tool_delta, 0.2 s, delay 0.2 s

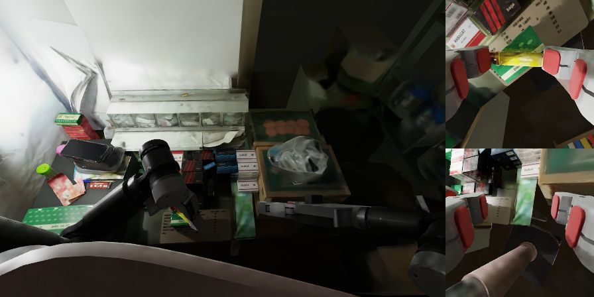R 175 669 241, -44 82 38, 90 42 13, 106. L -133 771 243, 0 100 1, 78 0 -63, 66. Base. Head 12 54. Camera 878, 0 82 58, 100 0 0

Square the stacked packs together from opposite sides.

R500500500 L498501502500500500540 B500500500 E500500
